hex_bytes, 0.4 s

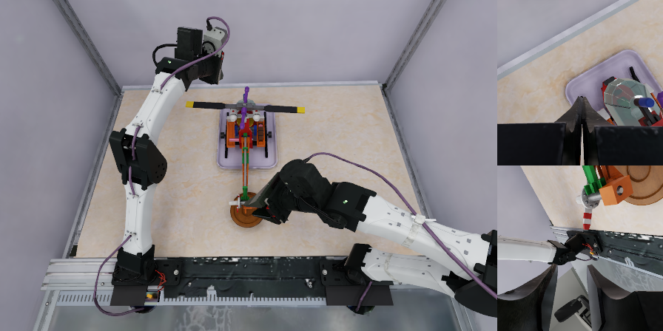R -4 654 247, -66 66 34, 53 74 -41, 34. L -109 631 703, 43 54 72, 86 0 -51, 0. Camera 855, -2 87 49, 100 2 0

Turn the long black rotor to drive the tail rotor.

8008008008008008009D56537E389780876C7E6FFF
